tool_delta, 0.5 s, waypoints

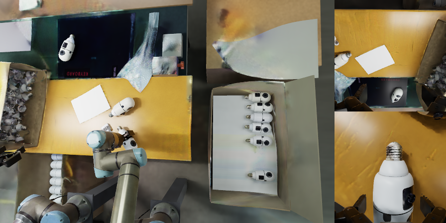R -448 1145 -81, 5 100 -7, 82 0 58, 87. L -793 783 -91, 1 89 46, -100 0 2, 88. Camera 1192, -19 98 6, 98 19 0

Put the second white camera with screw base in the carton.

R500500515500500500500 L500500500500500500501
